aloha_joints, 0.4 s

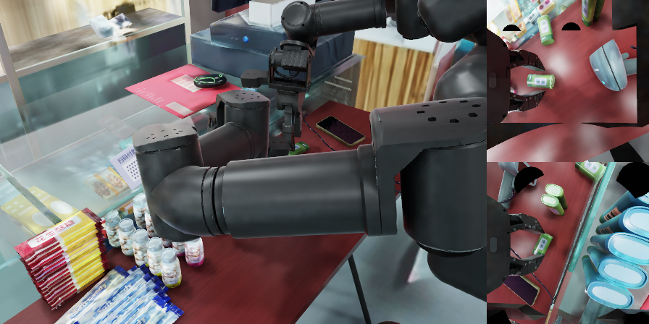R joints -90 -33 101 -61 -132 75 -41, 496 -254 42, -3 -12 -99, 35 -93 11, 61. L joints -81 32 -101 -107 -12 48 -76, 432 83 21, 11 8 -99, -85 53 -5, 58. Camera -69 622 694, 53 -63 -57, -76 -65 0
[-1.406, 0.553, -1.762, -1.860, -0.209, 0.838, -1.331, 0.54, -1.562, -0.583, 1.764, -1.065, -2.303, 1.309, -0.722, 0.56]

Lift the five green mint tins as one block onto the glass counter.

[-1.503, 0.309, -1.993, -1.844, -0.365, 1.073, -1.475, 0.54, -1.650, -0.364, 1.891, -1.114, -1.433, 1.490, 0.215, 0.54]
